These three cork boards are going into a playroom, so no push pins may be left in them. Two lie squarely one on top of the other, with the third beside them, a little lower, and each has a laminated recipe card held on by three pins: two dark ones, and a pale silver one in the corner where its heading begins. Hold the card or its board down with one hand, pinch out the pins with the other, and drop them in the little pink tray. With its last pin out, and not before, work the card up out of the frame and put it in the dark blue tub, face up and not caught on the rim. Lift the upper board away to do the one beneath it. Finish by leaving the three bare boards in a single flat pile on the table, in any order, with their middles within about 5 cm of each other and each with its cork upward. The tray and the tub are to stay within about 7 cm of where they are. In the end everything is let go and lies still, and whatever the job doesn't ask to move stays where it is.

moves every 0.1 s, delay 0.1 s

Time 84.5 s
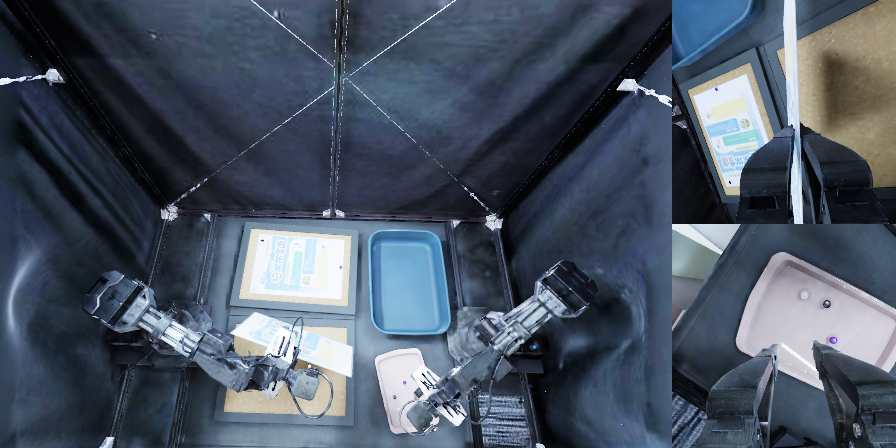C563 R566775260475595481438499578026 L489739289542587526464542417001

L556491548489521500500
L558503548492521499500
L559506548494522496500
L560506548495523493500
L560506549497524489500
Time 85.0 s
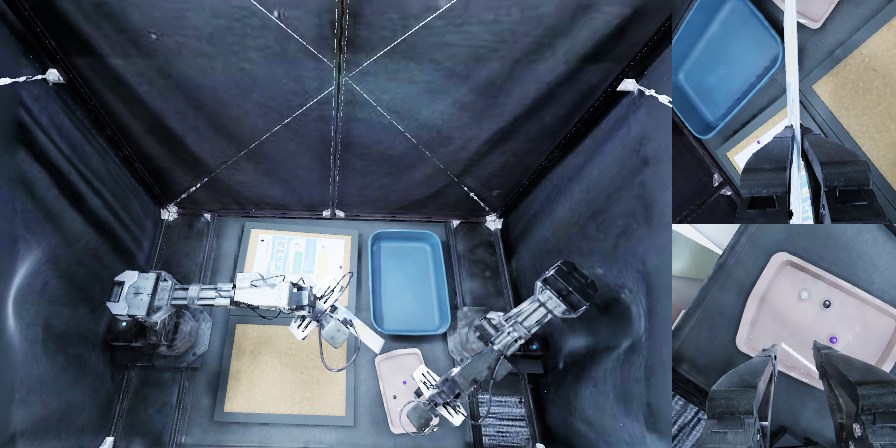C563 R566775260475595481438499578026 L511734310548588502436536432001

L560505550498524487500
L560505550501524483500
L560504550503524480500
L558513550505525478500
L556522548506526478500
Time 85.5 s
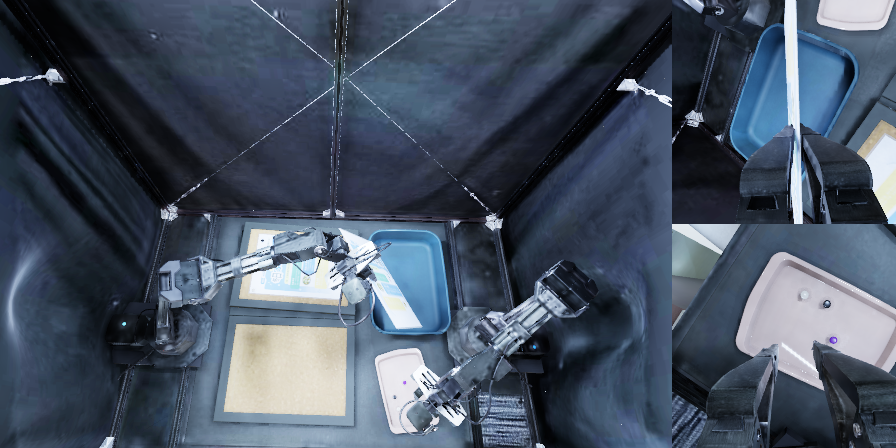C563 R566775260475595481438499578026 L536734332564575484425556465001

L547538542506525479500
L538551534506524481500
L527549522503518485500
L518543516500512489500
L510523507498506494500
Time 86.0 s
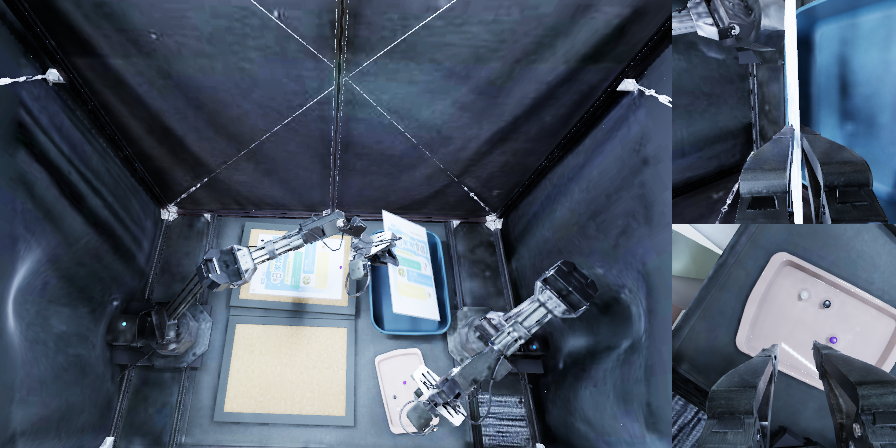C563 R566775260475595481438499578026 L553752347572561467436577502001

L505510504497501497500
L503500502497500498500
L502499502
L501500502
L501500502
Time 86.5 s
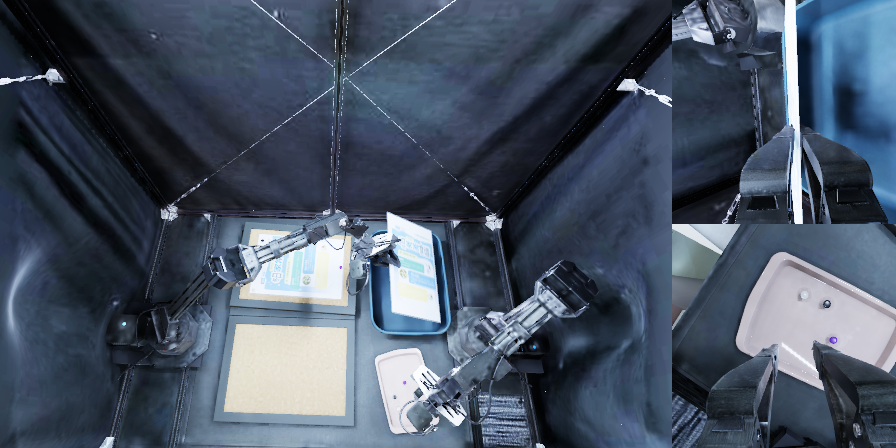C563 R566775260475595481438499578026 L555756348573559464438579504001

L501501504
L500501504
L500500502
hold
hold
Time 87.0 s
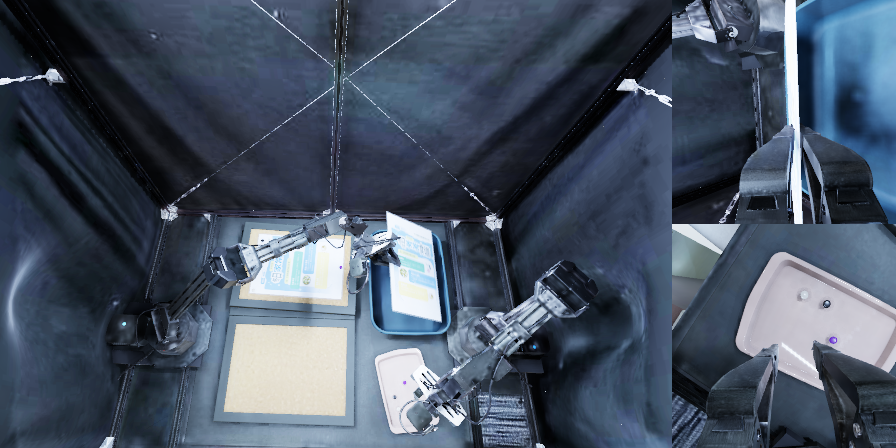C563 R566775260475595481438499578026 L555756349573557464439579502001

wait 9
L502515496
L504531492
L504541492
L503543492
L502538493
L502534494
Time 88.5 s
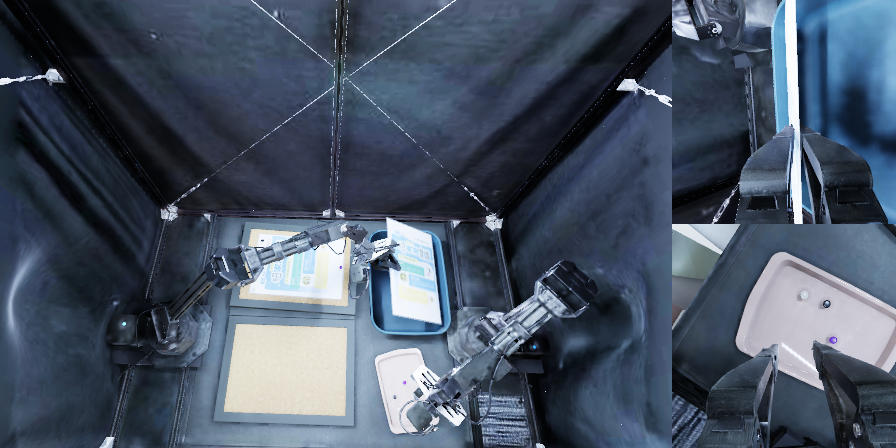C563 R566775260475595481438499578026 L557767348575556465440580502001

L501527495
L500522494
L500514494498501503530
L501510493499501504530
L501508494499501507521
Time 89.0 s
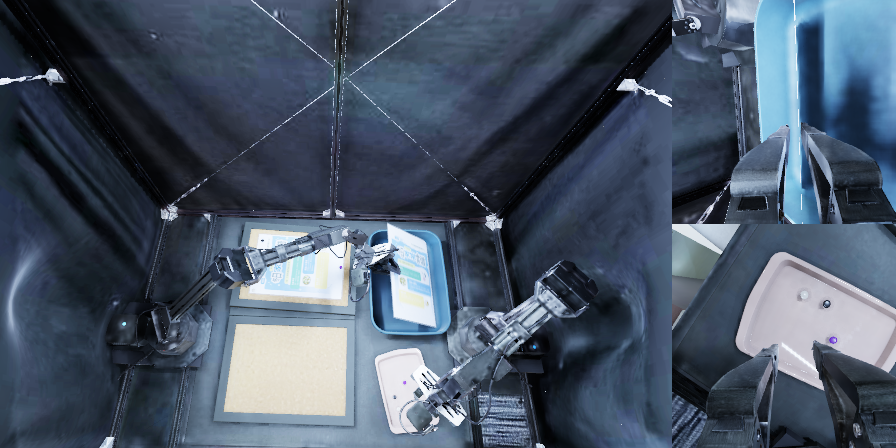C563 R566775260475595481438499578026 L558775348574557464439579501017

L501507495500501510505
L496512494501501513500
L492517495501501516500
L485521496502501517500
L480521497502501518500
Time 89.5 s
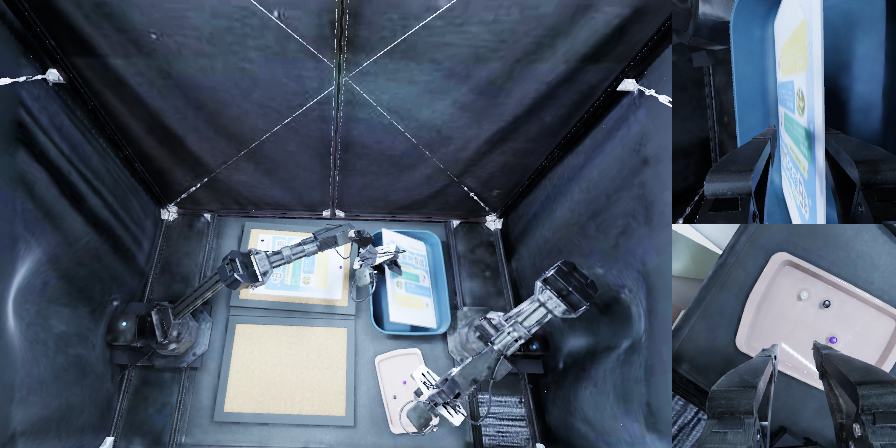C563 R566775260475595481438499578026 L556779348564568464427568500029

L477514496501501515500
L475508497501501512500
L476500497501500507500
L477488498
L478475499
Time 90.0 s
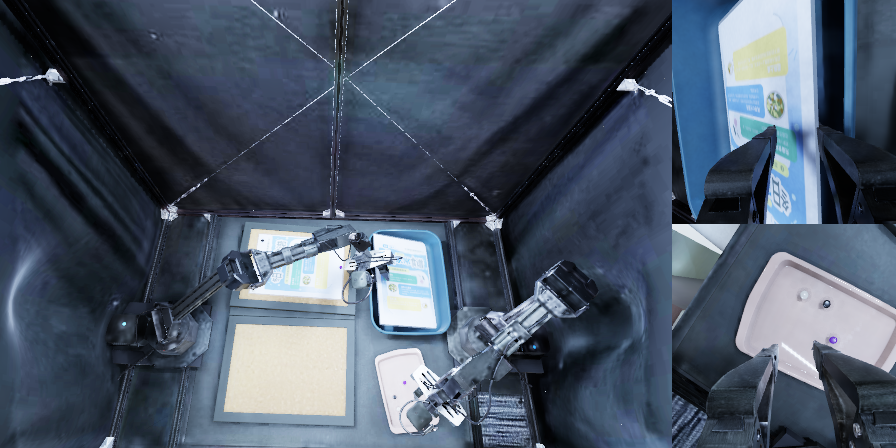C563 R566775260475595481438499578026 L547786347550579464415553501029

L477469500
L475461501
L474455503
L481467502
L489481501
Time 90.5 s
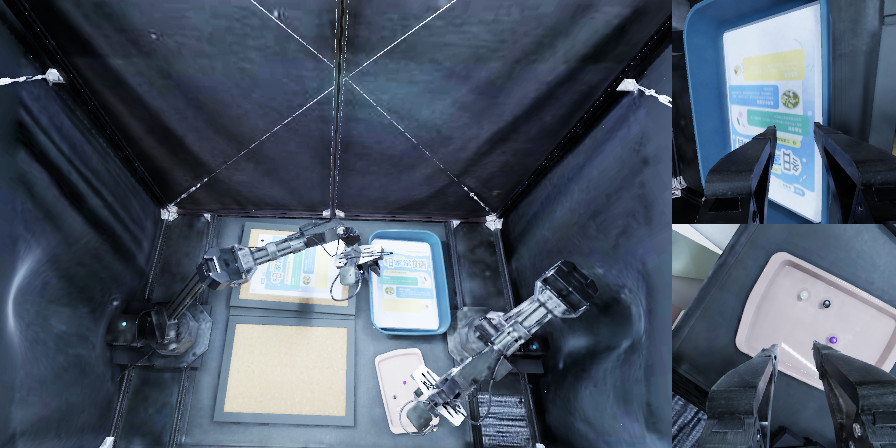C563 R566775260475595481438499578026 L538774347550579465416554501029

L494493501
L495495500
L496494501
L496495501
L496496501
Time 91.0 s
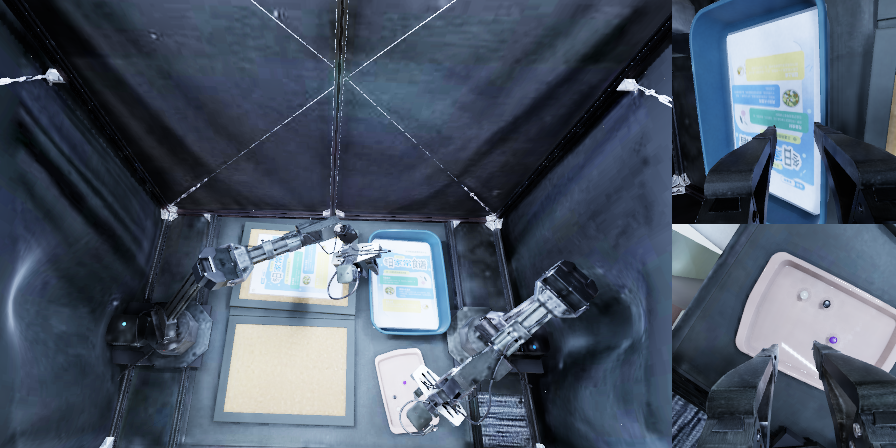C563 R566775260475595481438499578026 L537772347550579465416554502029

L497497501
hold
hold
hold
hold
R504500513500502501518 L488500500500501502514
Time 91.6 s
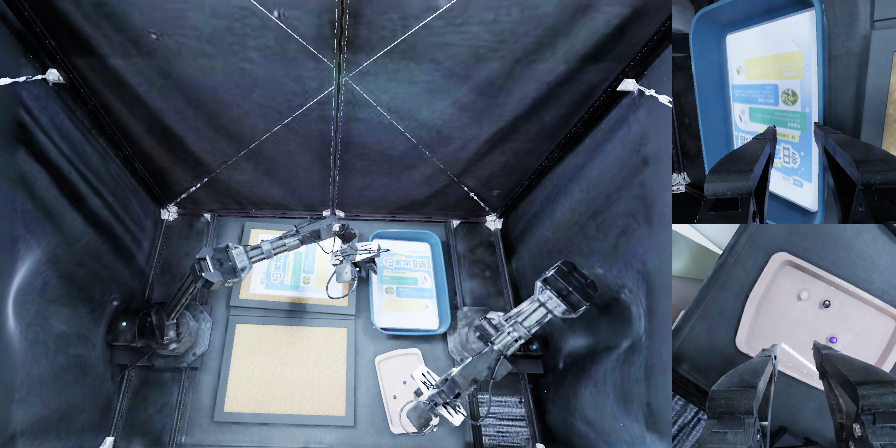C563 R566775260475595481438499578026 L536771347550579465416554502029

R509501526499504501518 L476502499501501504514
R515501548498510503511 L454505499502502507509
R521502563497515505500 L439507500504502510500
R523503573497522509500 L429508499505502511500
R525504576496527512500 L426510499505502510500
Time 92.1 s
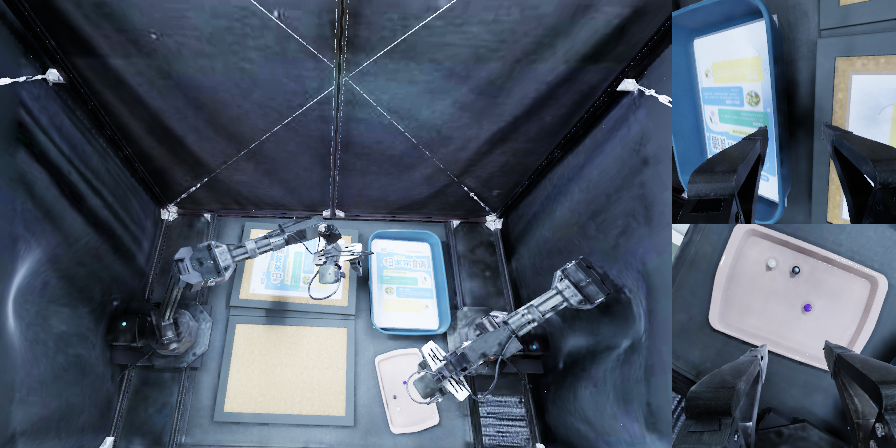C563 R571775277468593483449498586043 L519772346542585467411545504043

R524505575498533516500 L424511497504502509500
R523506575499539518500 L423513498504502510500
R520506572502541510500 L423514498505502510500
R517507573502546501500 L424515498505502509500
R512507571495542487500 L423515497505501508500
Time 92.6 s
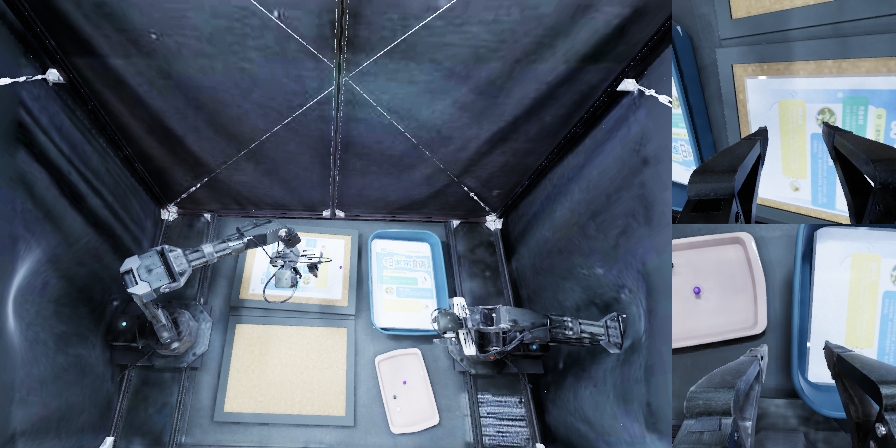C563 R581775311445583508503493600043 L486774346530592474406533509043

R508507569489537479500 L423516497504500508500
R496504574484530478500 L423516497504499507500
R486502574482521481500 L422517497504498507500
R472502574484510487500 L427521497504497507500
R463502573487503493500 L431525497503497508500
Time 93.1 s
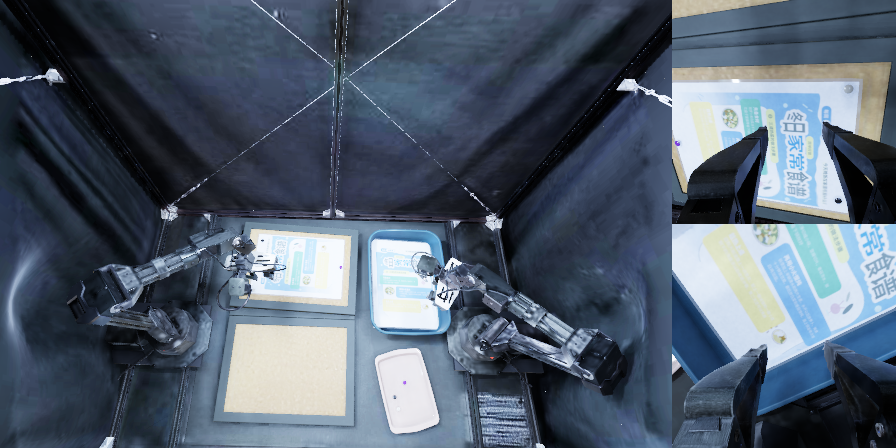C563 R582778342477597511547501588043 L453777345523596483404525509043

R451502565492495498500 L445534496498499511500
R444502560495490501500 L456540496494500514500
R436500554499487503500 L470542496491502515500
R432499548500485505500 L477541496489504516500
R427498543502484507500 L486530496491504511500
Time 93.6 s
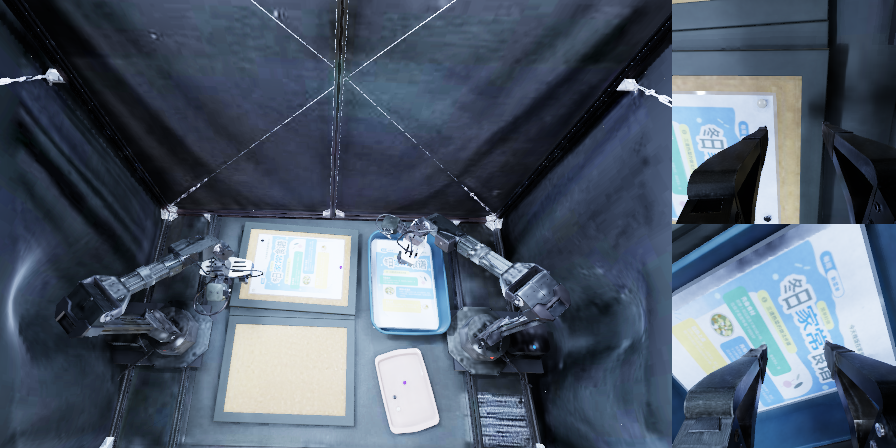C563 R560781370480598498539510592043 L433789345511598483401512506043

R426497542504485508500 L491519496494503507500
R427497541505486509500 L495511497496502504500
R428497541506486509500 L495510497496501504500
R440506537504488508500 L495510497496501504500
R452514533503490506500 L495510497496501503500
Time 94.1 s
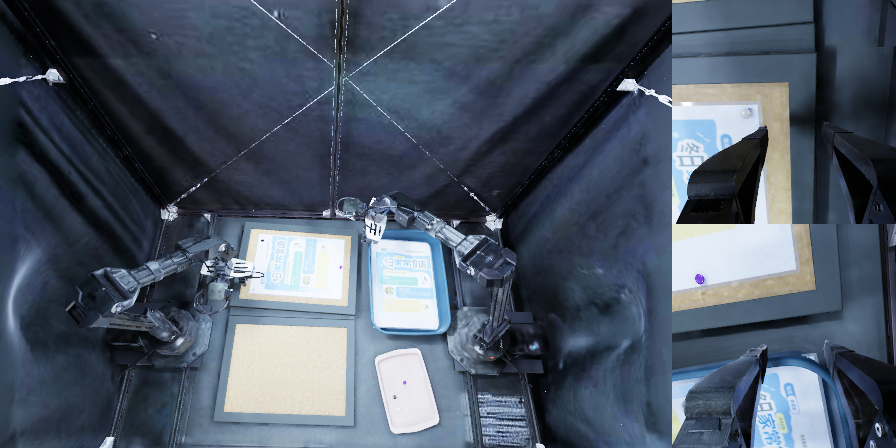C563 R531784389472596497517508598043 L431793345505598479400507507043

R469519525501493504500 L497507497497501502500
R479520519500495503500 L498504498
R488507511500498502500 L499502498
R493495507
R495488504501500503500
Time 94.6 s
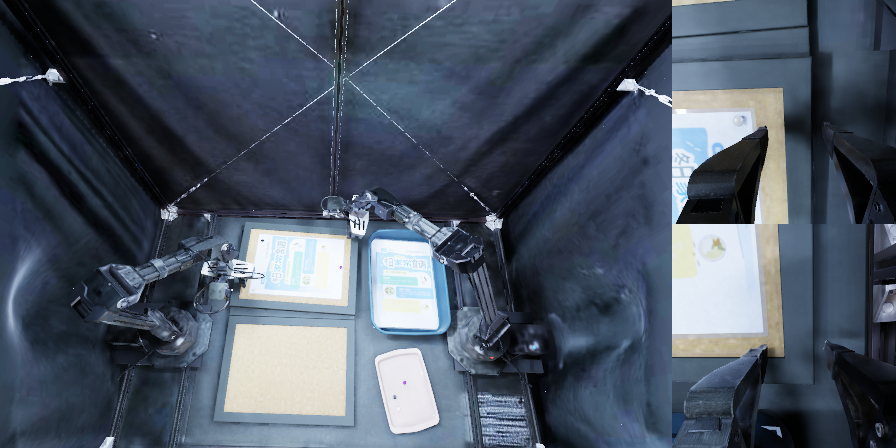C563 R521796397470595493509510599043 L430795345503597476400505508043

R497487504502500503500
R497487504502500503500
R497487504502500503500
R497488503
R498489503
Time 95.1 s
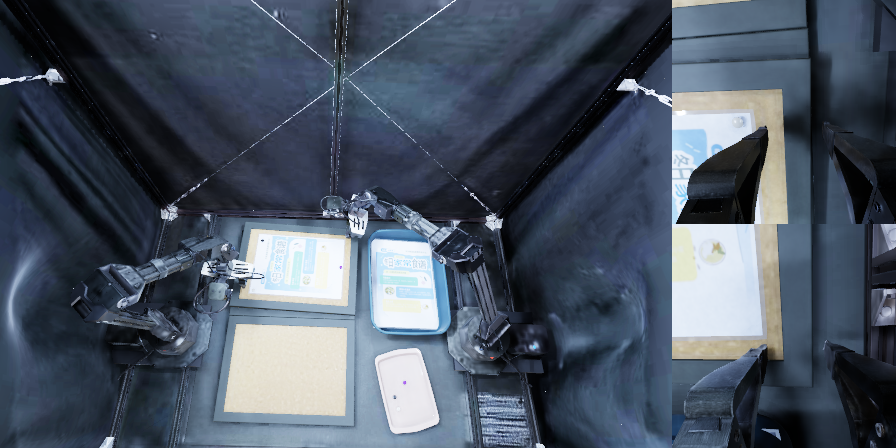C563 R521796397469595493508510599043 L430795344502597476400505508043

R499489503
R499493501
R499494501
R499498500
hold
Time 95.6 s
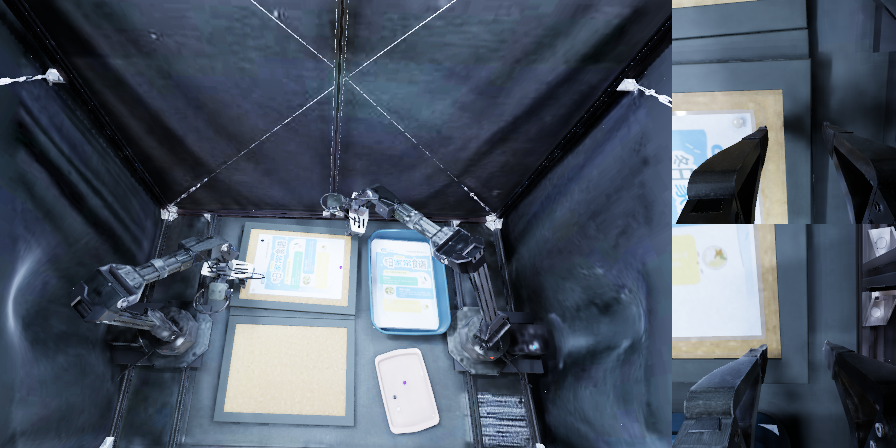C563 R520794398468595494508509599043 L430795344503597476400505508043

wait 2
R499505499 L499505499
R499510500 L497510498
R499513500 L497512498
R500517498 L497513499
R500519496 L498511499
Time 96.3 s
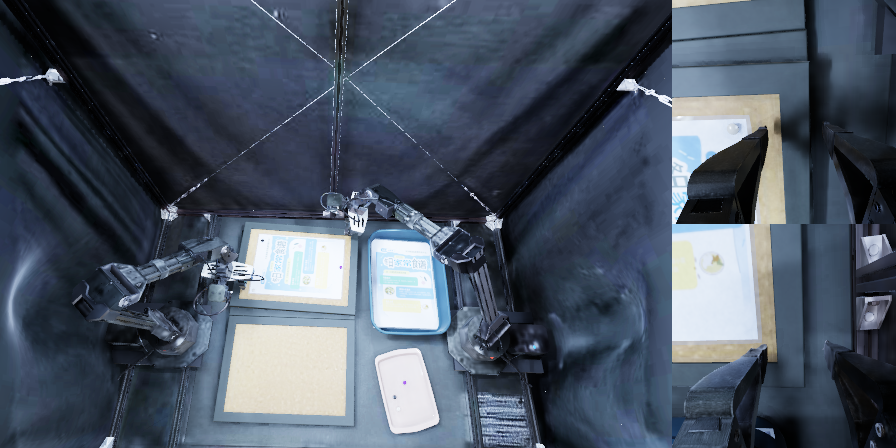C563 R519793399466594496508507599043 L429798344503597476400505508043

R502521495497499497500 L499510499
R504523494497500497500 L498507500
R505523494497500497500 L498507500
R506522494497500498500 L497506501
R507523494497499497500 L496507500
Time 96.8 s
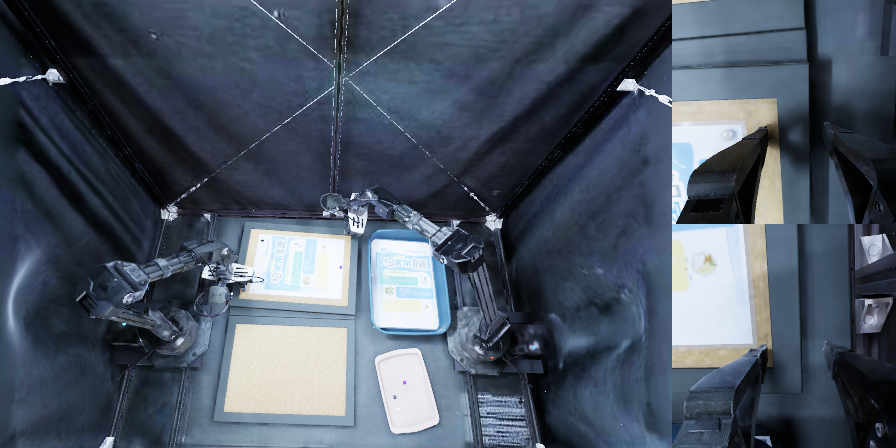C563 R519795399466594497508506599043 L429801344503597476400505508043

R507523495497500497500 L496505501
R508523496497500497500 L497505501
R508521496497500497500 L497505501
R507519496497501498500 L497504501
R506518496497501498500 L497504501
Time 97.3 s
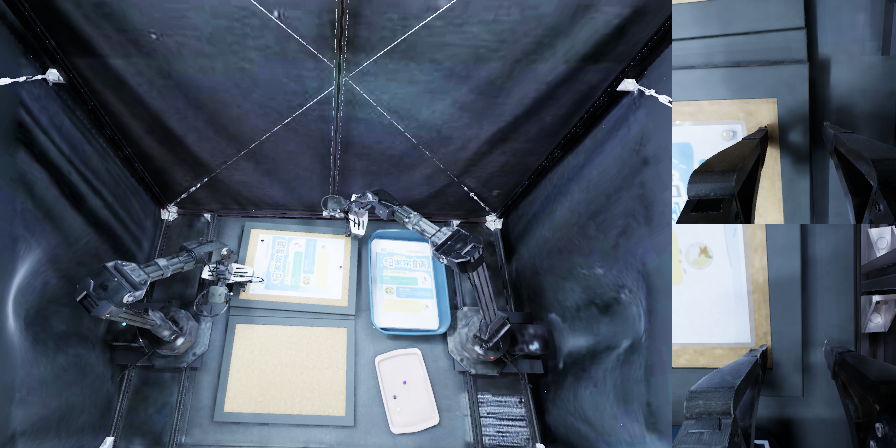C563 R520798399466594497508506600043 L429801344504597476401506508043

R505517495497500498500 L497505501
R506516496497500497500 L497505501500500502492
R506515496497500497500 L497505501501500501492
R505514496498500498492 L497505501500500502488
R505513497498500498492 L495505501500500502491
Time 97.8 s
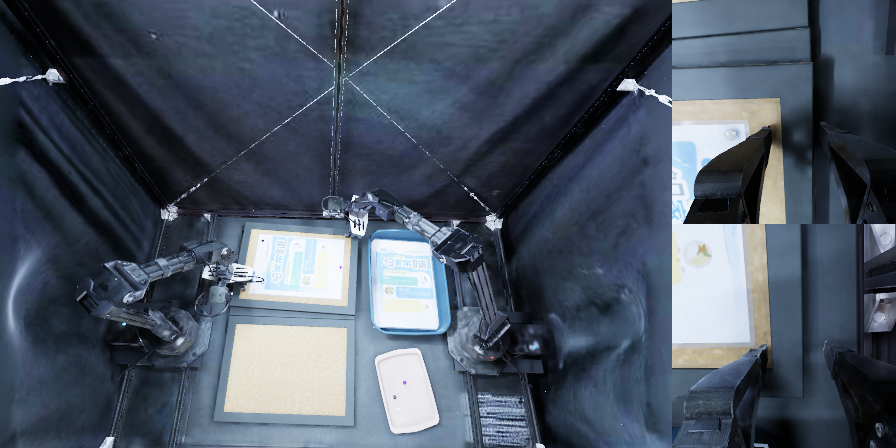C563 R520799399466594496508507599042 L430801344505597476401507508036

R504511497499500498488 L494505501500500503486
R504511499499500497491 L494505500500500503488
R504510499499500497486 L494505500500500502479
R505511500500500497490 L494506500500500502482
R505511501500500497484 L496505500500500502473
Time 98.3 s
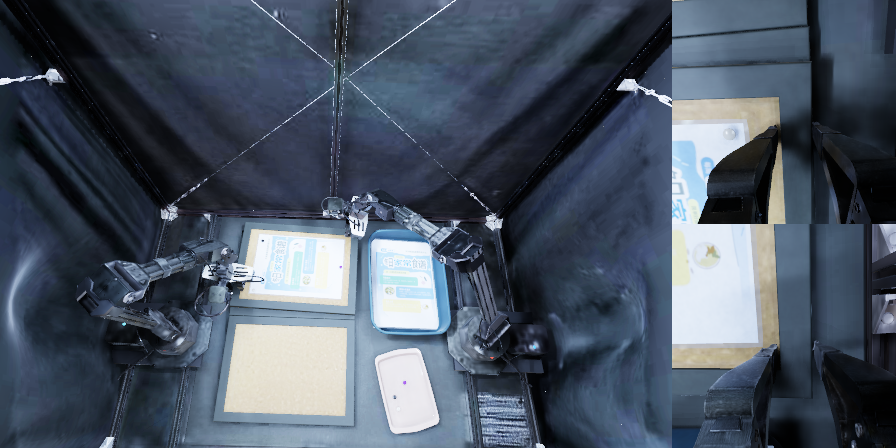C563 R520799398465594495508509599027 L430801344504597476401507508026

R505512501500500498485 L496505499500500502475
R505512501500500498475 L496505499500500502475
R505512501500499498475 L496505500500500502475
R505512501500500498475 L496505500
R506512501 L496505500
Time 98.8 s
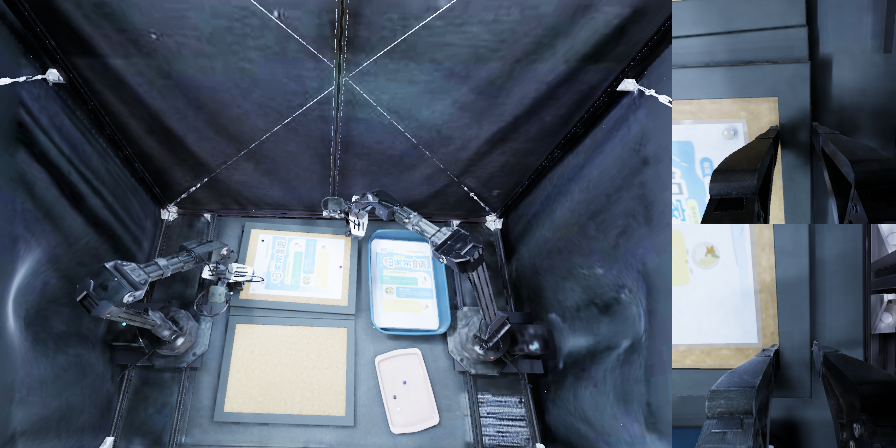C563 R520799398465594495508509599026 L429801344504597476401506508025

R504511501 L496505500
R505512501 L496505499
R505511501 L496505500
R505512501 L497505499
R505512501 L496505500
R505512501 L496505500
R505511501 L497505499
R505511501 L496505500
R506512501 L496505500
R505512501 L496505500
R505511501 L496505500
R504511501 L496505500
R506512501 L496505500
R505512501 L497505499
R503504501 L499501500
R500496501 L501496500
R501492499500499497490 L500491499
R501487499 L500487499
R500479496 L500481494
R499473495 L500477490
R499474482 L501482476
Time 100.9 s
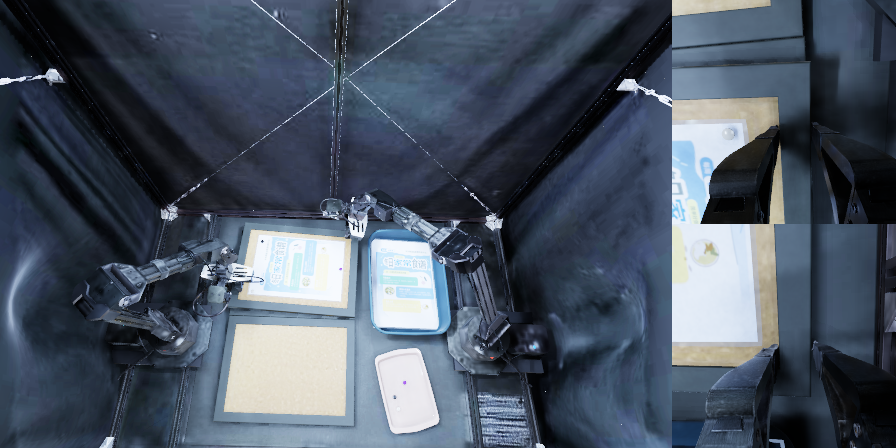C563 R520798395468595492507511599026 L429797342502597475400504509025

R499480471 L502488464
R498487460502499501490 L501495451501498500490
R497490455 L501498446
R497492456 L501500446
R497492457501500501490 L500501448
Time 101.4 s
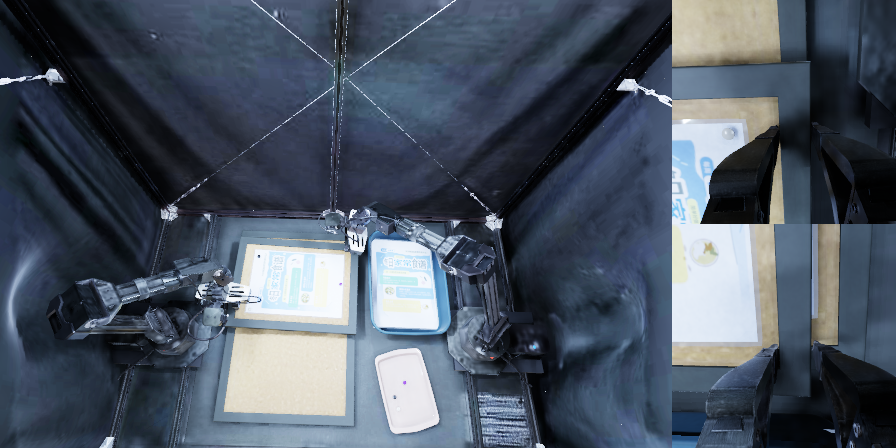C563 R519794379469595492505510599026 L429793324502597476400504506025

R498493461 L500501451500499499490
R498493463502500501490 L500500453
R497493466 L500500455
R498493468 L500500457499499499490
R498494468501500501490 L501500458
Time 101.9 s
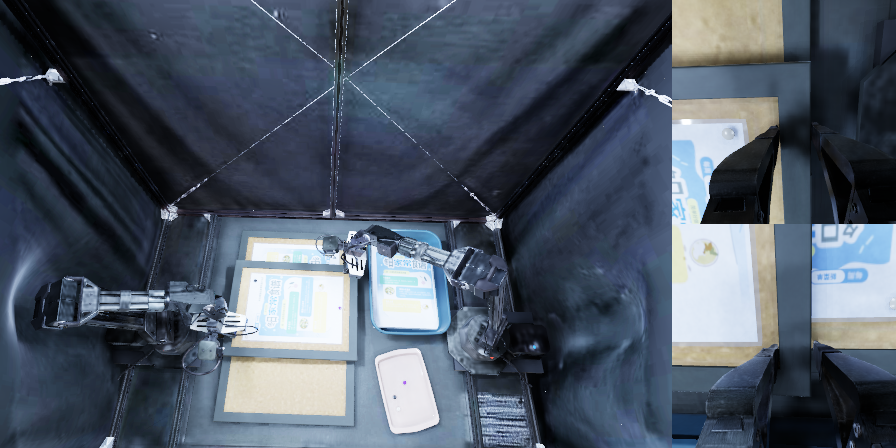C563 R518794360469595492504510599026 L429794304503597476400505504025

R498494469 L501500458
R497494468 L500500457
R497494468 L500500457499499500490
R498495468502500501490 L500501455
R497494467 L500500454
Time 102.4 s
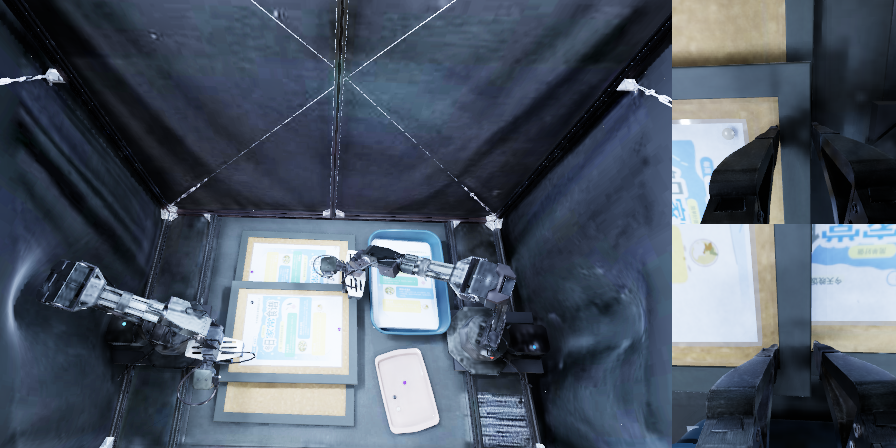C563 R516794344470595491502510600026 L429794286504597475400505503025

R498495463 L500499450
R498495461501500501490 L500500448499499500490
R498496458 L500499443
R497496455501500501490 L500499440
R498499460 L499501445499499499490
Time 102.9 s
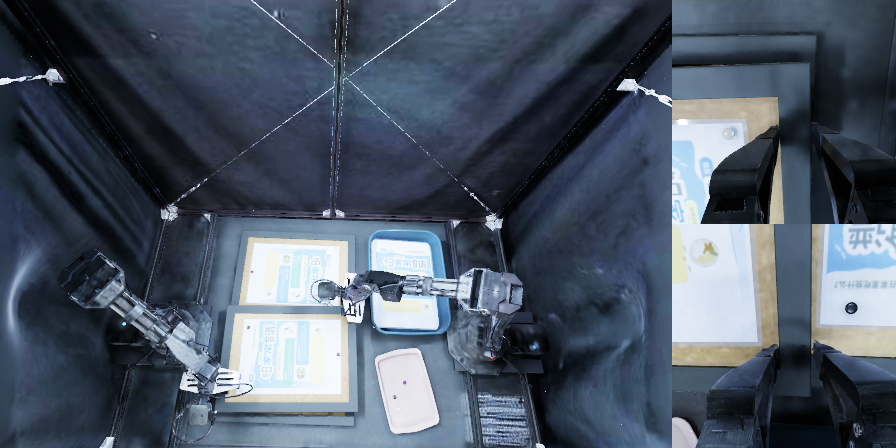C563 R515794325470595492500509600026 L428795266504597475400504501025

R498502466501500502490 L498504451
R499506481 L499507466
R500509492 L499510477
R500509500 L500508486
R500508501 L498506489
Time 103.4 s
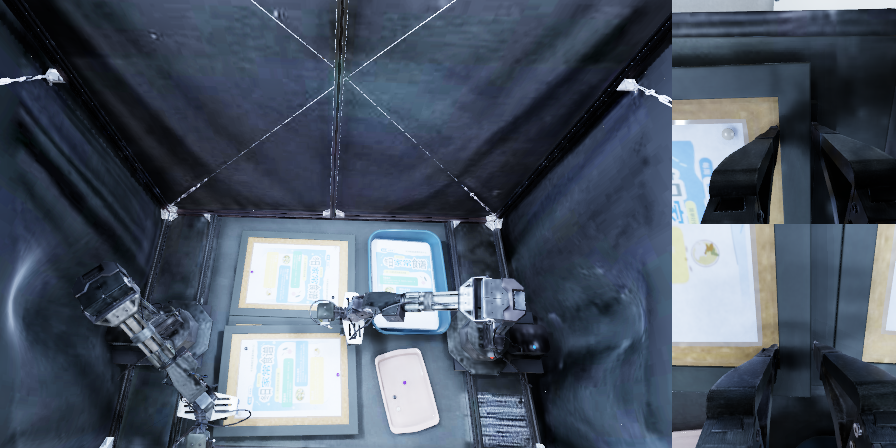C563 R514797313469595492499508600026 L428799253505597476400505500025

R500507503 L497503491
R500507503 L497503492
R500506503500501499519 L497502493498501500519
R501506504500501499519 L496501494499501500519
R501504503500501499516 L497500495499501500516
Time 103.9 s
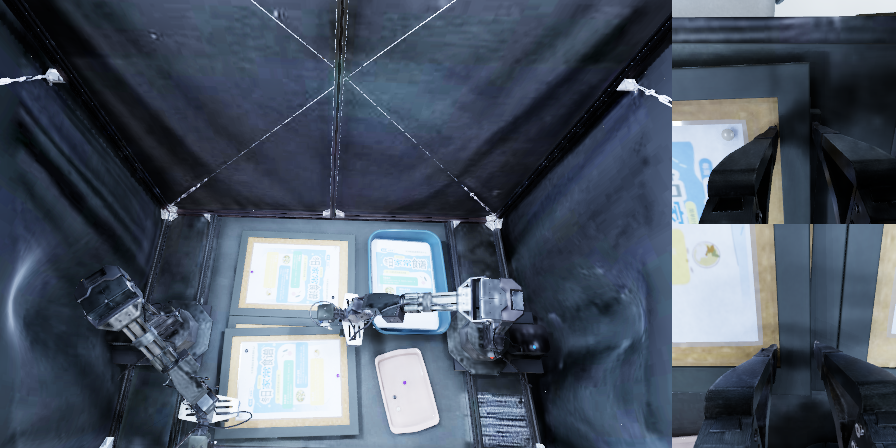C563 R514798313468594492499508600034 L428801251504597475400504499034

R501504501 L499500496
R500504500 L500500497
R500504499 L500499496
R501503499 L500499498
L500499498
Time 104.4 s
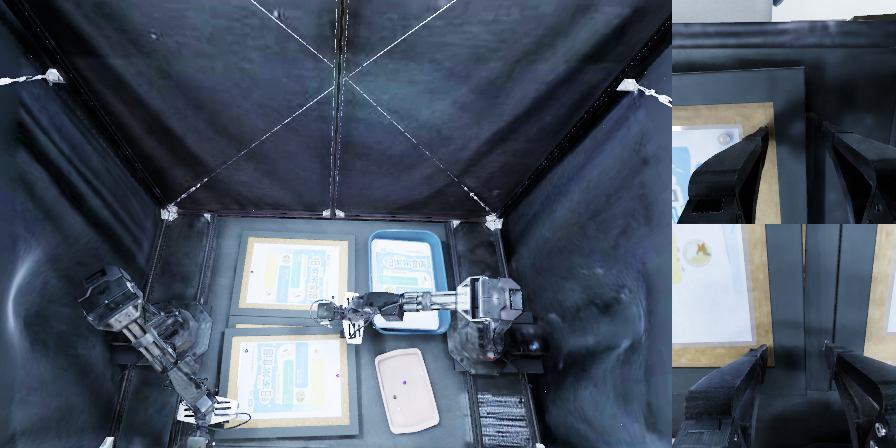C563 R514799314469595492500508600043 L427801250504597474400504500043

L500500499
hold
hold
hold
R500495500 L501495500
R501492500 L501491500
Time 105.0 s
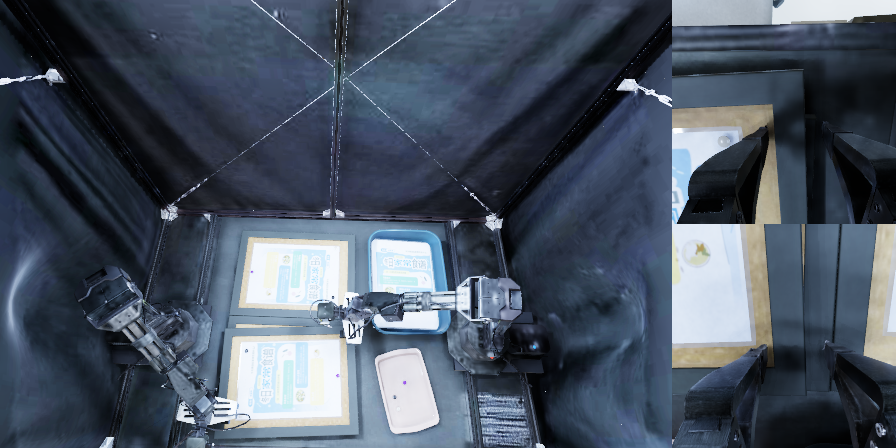C563 R514799314469595493501508600044 L427801250504597474400504500043

R499478491502498503482 L507479502495493497460
R496464482503496506482 L514468503490487493460
R493461457504491507489 L527464513487475490471
R492466436504486505500 L537466523487467491490
R490479427504484503500 L548477532489461494500
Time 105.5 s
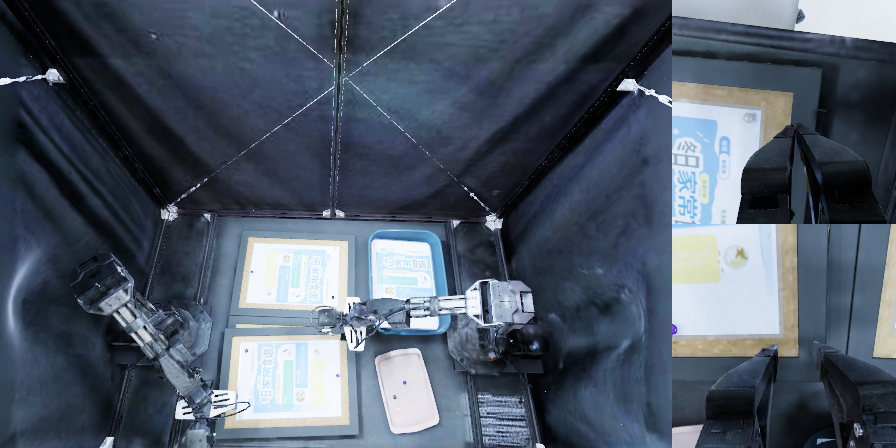C563 R514791306467594494496505600026 L432791252516593466403510480000

R489489428504484502500 L554487537492459497500
R491503444504489499500 L558494540494458499500
R492513457504492497500 L559498541494459500500
R494510476503496498500 L556504536495463501500
R494501490 L553509533496466502500
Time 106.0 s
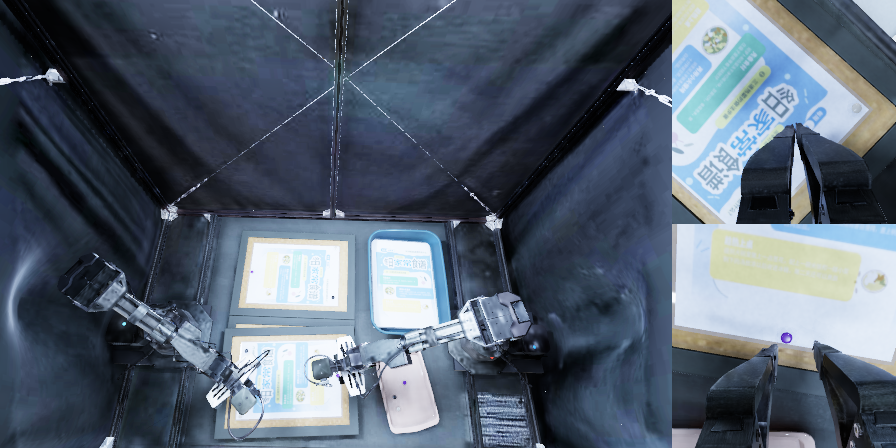C563 R512792281470595494477500597026 L455787268537589473433505426000

R495496498 L541515525498474503500
R495494499 L531519519499479504500
R496495499 L519512510500488502500
R497496499 L511503504500495500500
R498497499 L508498502
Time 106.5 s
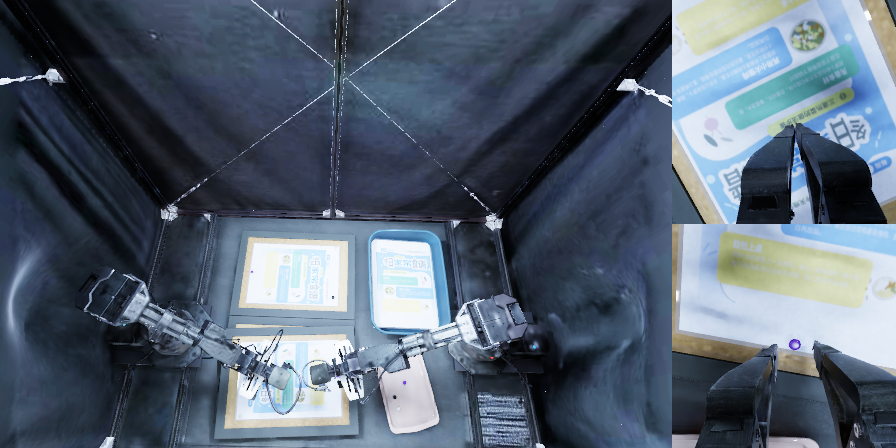C563 R511793279470595494477499597026 L468795276538591484462500408000

R498498500 L506496501
L506496502
L506496502
L504497501
L503498501
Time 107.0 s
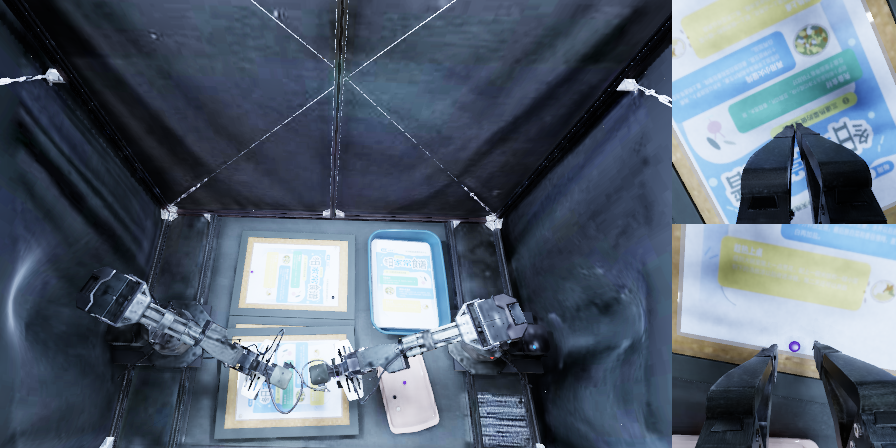C563 R510792279470595494477498597026 L469794277539591484462500407000

hold
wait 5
R502505501 L502504500
R504510502 L504509499
R505514502 L503513500
R507518502 L502514500
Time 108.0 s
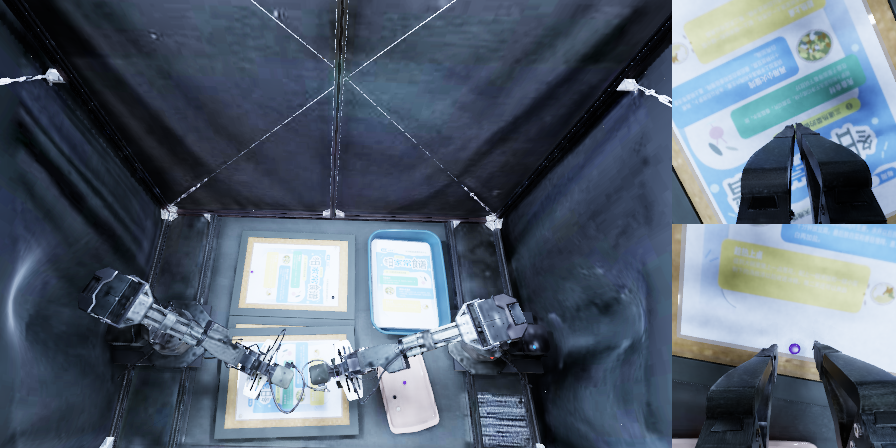C563 R510793279468595494477498597026 L470795277540590484463500407000

R507518502 L501512500
R506516501 L499511501
R506514501 L495510502
R507513502 L492511503
R508512503 L489512504
